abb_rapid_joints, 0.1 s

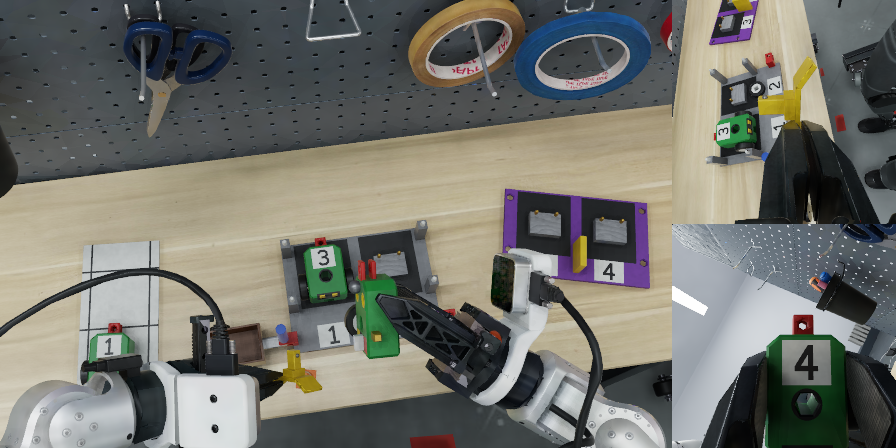R joints -16 -28 26 -6 90 15 38, 242 7 250, 49 79 36, 45 12 -88, 40. L joints -13 67 -19 -17 -14 -9 -47, 204 101 164, 18 -77 -61, -95 4 -32, 2. Camera 107 55 787, 35 -3 -94, -10 -100 0
T_ROB_R: MoveAbsJ [-16.3,-27.6,26.4,-5.7,90.4,15.5,38.3], vmax, fine, tool0;
T_ROB_R: g_MoveTo 40.0;
T_ROB_L: MoveAbsJ [-13.3,67.1,-19.3,-16.8,-13.6,-9.2,-47.2], vmax, fine, tool0;
T_ROB_L: g_MoveTo 2.2;

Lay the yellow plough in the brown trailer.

T_ROB_R: g_MoveTo 28.9;
T_ROB_L: MoveAbsJ [-17.9,68.4,-23.1,-22.6,-8.6,8.6,-45.5], vmax, fine, tool0;
T_ROB_L: g_MoveTo 0.0;
